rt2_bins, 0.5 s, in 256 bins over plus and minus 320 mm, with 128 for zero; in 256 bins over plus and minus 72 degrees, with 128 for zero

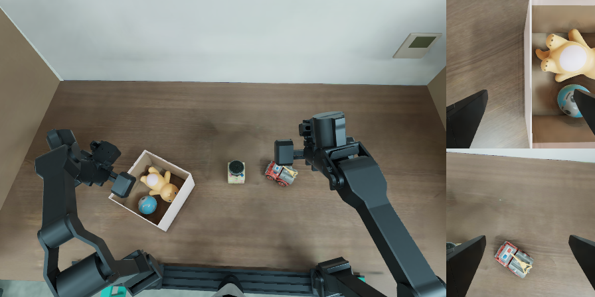R 329 -175 235, 66 5 -75, 8 -100 0, 86. L 269 359 133, 30 -16 -94, -45 -89 1, 86. Camera 10 21 832, 45 3 -89, 3 -100 -2

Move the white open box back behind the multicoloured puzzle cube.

0 128 128 128 128 128 128 0 135 124 112 128 128 128 0
